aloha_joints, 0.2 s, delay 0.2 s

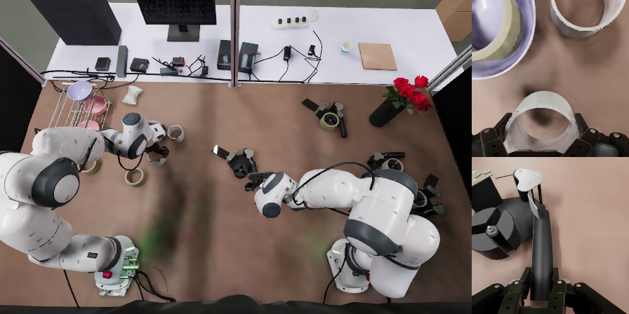R joints 64 24 -10 -134 -93 159 138, 341 -112 25, 56 7 -83, 11 -99 0, 32. L joints -7 15 -8 -139 4 153 -8, 473 407 49, -2 0 -100, -17 -98 1, 83. Camera 3 3 1182, 38 -1 -92, 1 -100 1
[-0.122, 0.270, -0.138, -2.419, 0.072, 2.678, -0.135, 0.95, 1.112, 0.417, -0.176, -2.337, -1.629, 2.772, 2.410, 0.37]

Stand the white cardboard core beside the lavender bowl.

[-0.123, 0.328, -0.125, -2.361, 0.104, 2.691, -0.113, 0.49, 1.112, 0.416, -0.176, -2.339, -1.629, 2.772, 2.410, 0.00]
